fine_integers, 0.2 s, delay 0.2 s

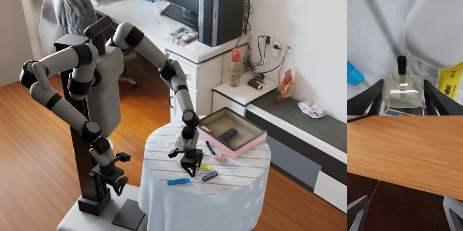R 247 -453 179, -1 0 -100, 98 -22 -1, 89. L 468 -88 21, 22 -2 -98, 10 100 0, 49. Camera 846 -1387 1249, -29 77 -56, 94 35 0
24739,-45275,17913,-24471,-19580,169,8928,46755,-8812,2109,1436,29156,-171,4948

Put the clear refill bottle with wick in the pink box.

24742,-45286,17923,-24465,-19574,203,8928,46950,-8882,2313,1383,29119,-210,2881
